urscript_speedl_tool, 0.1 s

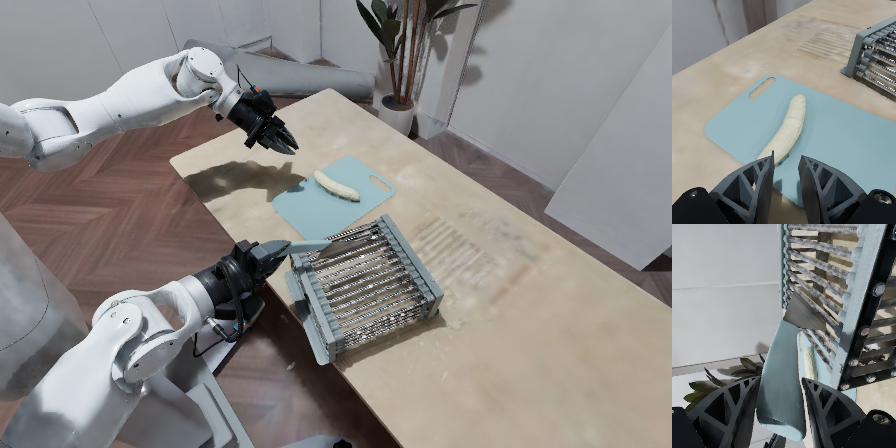R -99 524 367, 66 25 70, -25 96 -11, 29. L -108 565 696, 76 62 -21, -26 0 -97, 17. Camera 679, 0 78 63, 100 0 0

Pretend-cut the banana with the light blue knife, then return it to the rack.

speedl(in_tool([0.010, 0.055, 0.016, 0.10, 0.01, -0.07]), a=5) # right
rq_move(255) # right
speedl(in_tool([0.000, 0.000, 0.000, 0.00, 0.00, 0.00]), a=5) # left
rq_move(208) # left
